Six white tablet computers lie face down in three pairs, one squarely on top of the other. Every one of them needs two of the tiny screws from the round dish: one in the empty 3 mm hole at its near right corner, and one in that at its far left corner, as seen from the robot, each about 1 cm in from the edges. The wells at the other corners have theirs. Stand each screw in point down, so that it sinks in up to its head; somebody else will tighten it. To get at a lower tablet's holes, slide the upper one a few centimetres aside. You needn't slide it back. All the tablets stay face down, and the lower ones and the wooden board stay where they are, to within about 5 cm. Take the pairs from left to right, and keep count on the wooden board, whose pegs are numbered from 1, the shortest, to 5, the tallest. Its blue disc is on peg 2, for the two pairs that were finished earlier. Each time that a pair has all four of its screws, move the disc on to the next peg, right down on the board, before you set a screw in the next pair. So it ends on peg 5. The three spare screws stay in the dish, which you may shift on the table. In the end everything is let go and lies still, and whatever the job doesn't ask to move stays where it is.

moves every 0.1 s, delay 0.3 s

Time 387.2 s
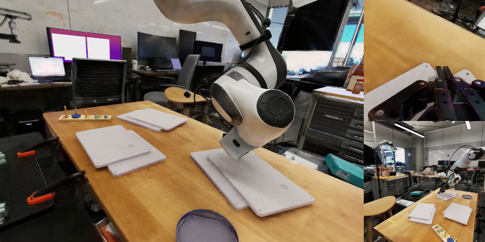C520 R558571397513560579599499484002e461452343

hold
hold
hold
hold
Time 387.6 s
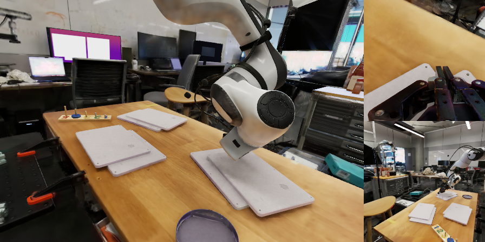C520 R558571397513560579599500484002e461452343

R495501509501500500498
R492502519
R490504523
R489507523501500499498
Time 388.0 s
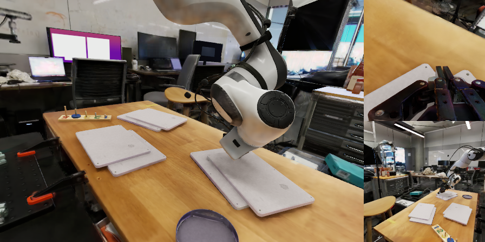C520 R558571397513560579599500483002e461452344

R491509516
R492511509
R495510502499500498498
R496509499499500497498
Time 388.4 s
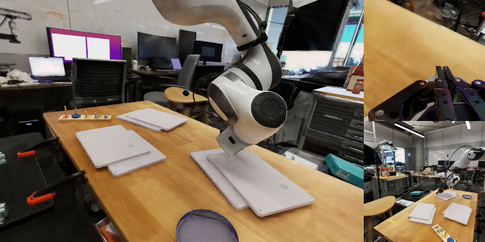C520 R556570404513557581599502483002e461453344

R497508497499500497498
R497508497500499497498
R497507497500499497498
R497506497500499497498
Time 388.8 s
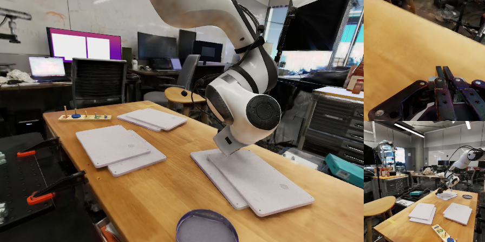C520 R555571406513556582598503483002e461453345

R498505497501499497498
R498505497501499497498
R497504498502499497498
R497503498
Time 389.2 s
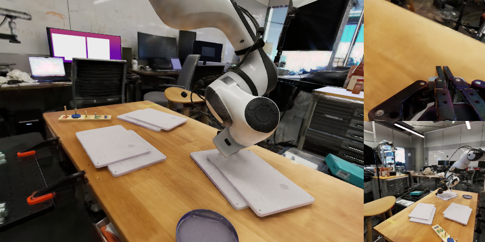C520 R555572406513556582598502483002e461454345

R497502499
R499500500502500500498
R499499501
R500500501503500500498
